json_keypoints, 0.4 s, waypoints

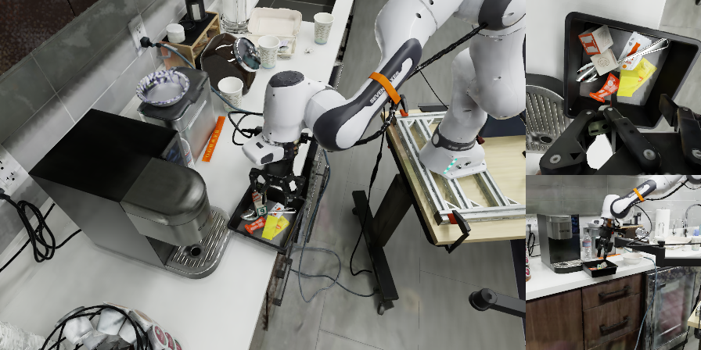R 620 255 100, 7 23 -97, -96 29 0, 56. Camera 684 716 833, -4 -60 -80, -100 7 0
{"arm": {"points": [612.0, 227.4, 216.5, 656.2, 243.7, 99.8, 583.7, 265.6, 99.9]}}

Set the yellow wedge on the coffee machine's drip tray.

{"arm": {"points": [620.3, 244.3, 141.5, 664.7, 259.6, 24.7, 592.1, 282.4, 24.9]}}
